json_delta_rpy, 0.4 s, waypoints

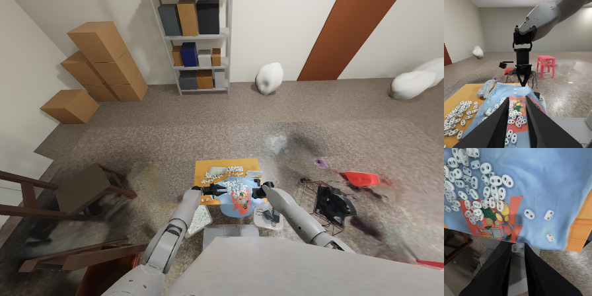R 366 -170 67, -2 27 -96, 2 -96 -28, 20. L 386 47 167, 2 -100 1, -100 -2 -1, 25. Base. Camera 163 60 1072, 54 1 -84, 0 -100 -2

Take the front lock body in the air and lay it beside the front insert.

{"right": {"position": {"x": -15.8, "y": -6.1, "z": -22.9}, "rotation": {"roll": -11.4, "pitch": 0.6, "yaw": 0.5}, "grip": 0.18}, "left": {"position": {"x": -1.3, "y": 0.4, "z": -0.6}, "rotation": {"roll": 0.2, "pitch": 0.0, "yaw": -0.3}, "grip": 0.30}, "base": {"forward": -0.2, "left": 0.1, "turn_left": 0.0}}
